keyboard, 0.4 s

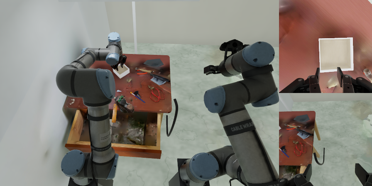R 353 629 535, 1 87 50, 100 2 -5, 88. L -174 968 892, -2 99 11, 78 -6 62, 40. Camera 1068, -2 83 56, 100 2 0

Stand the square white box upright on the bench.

L> a9 f5 w3 k2 x1
